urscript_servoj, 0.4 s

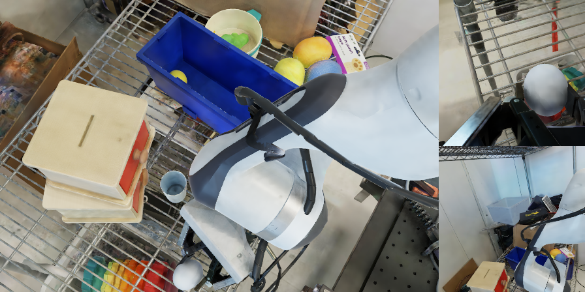R joints -9 49 24 -115 84 156 29, 546 243 23, 17 69 -71, 97 -24 0, 46. Camera 453 290 823, 23 -32 -92, -81 -58 0
servoj([-0.1522, 0.8514, 0.4248, -2.0088, 1.4655, 2.7294, 0.5047])
rq_move(123)

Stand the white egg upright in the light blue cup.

servoj([-0.1179, 0.7117, 0.4189, -2.0881, 1.3498, 2.7578, 0.5414])
rq_move(239)
